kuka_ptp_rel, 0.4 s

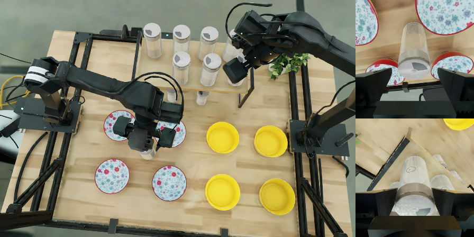R joints -22 92 99 -80 8 24, 151 -164 248, 23 21 -95, -66 75 0, 56. L joints -8 107 87 -71 24 95, -100 124 126, -41 6 -91, -17 -98 2, 79. Camera -272 15 926, 32 1 -95, 8 -100 2

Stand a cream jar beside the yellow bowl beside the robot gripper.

R: PTP_REL {A1 -0.19, A2 0.80, A3 3.37, A4 -2.32, A5 -0.23, A6 -2.02}
R: GRIP(14.3)
L: PTP_REL {A1 0.57, A2 -0.96, A3 2.01, A4 -2.39, A5 0.04, A6 -3.55}
L: GRIP(79.7)
